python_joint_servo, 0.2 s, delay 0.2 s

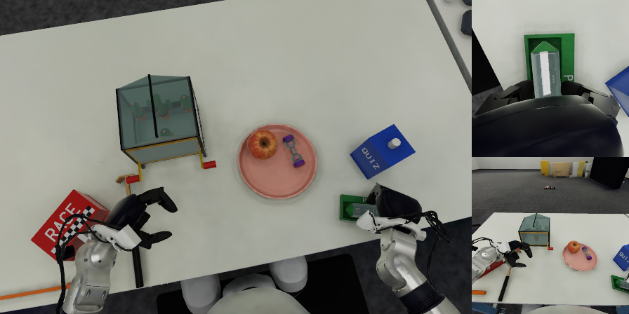R joints 27 -67 10 -24 -17 50 0, 217 -326 26, 8 16 -98, 94 -34 2, 33, tips -20 61 131, -20 100 124, -47 35 52. L joints -9 64 -20 -19 -23 22 -24, 267 132 126, -26 -77 -58, 95 -33 1, 38, tips 21 60 133, 18 102 131, 49 36 55. Camera 181 6 755, 30 -5 -95, -18 -98 0
right.servo_j([0.474, -1.168, 0.175, -0.413, -0.292, 0.873, -0.003])
right.gripper.move(0.033)
right.move_thumb(-0.020, 0.061, 0.131)
right.move_index(-0.020, 0.100, 0.124)
right.move_middle(-0.047, 0.035, 0.052)
left.servo_j([-0.165, 1.114, -0.352, -0.339, -0.395, 0.392, -0.417])
left.gripper.move(0.038)
left.move_thumb(0.021, 0.060, 0.133)
left.move_index(0.018, 0.102, 0.131)
left.move_middle(0.049, 0.036, 0.055)

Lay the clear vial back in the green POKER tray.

right.servo_j([0.466, -1.170, 0.183, -0.409, -0.291, 0.874, 0.005])
right.gripper.move(0.043)
right.move_index(-0.021, 0.103, 0.125)
left.gripper.move(0.044)
left.move_index(0.018, 0.101, 0.131)
